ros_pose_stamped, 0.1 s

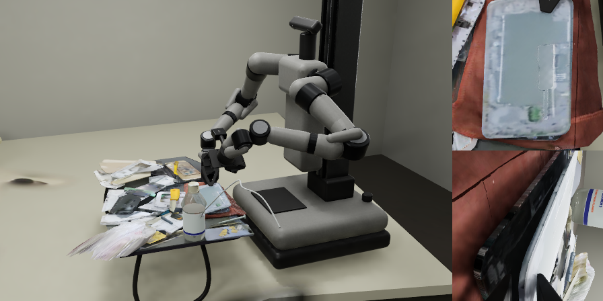R 350 -19 44, 26 87 -43, 12 41 90, 14. L 375 146 170, 1 -65 -76, -100 0 -1, 88. Camera 921 1696 840, -32 -88 -34, -94 35 0
right_pose: {position: {x: 0.3501, y: -0.0186, z: 0.0437}, orientation: {x: 0.119, y: 0.836, z: 0.530, w: 0.078}}
right_gripper: {position: 0.0137}
left_pose: {position: {x: 0.3746, y: 0.1464, z: 0.1702}, orientation: {x: 0.661, y: -0.665, z: 0.251, w: 0.242}}
left_gripper: {position: 0.0884}

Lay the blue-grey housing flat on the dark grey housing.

right_pose: {position: {x: 0.3502, y: -0.0204, z: 0.0419}, orientation: {x: 0.118, y: 0.846, z: 0.516, w: 0.074}}
right_gripper: {position: 0.0196}
left_pose: {position: {x: 0.3748, y: 0.1465, z: 0.1702}, orientation: {x: 0.661, y: -0.665, z: 0.251, w: 0.242}}
left_gripper: {position: 0.0894}
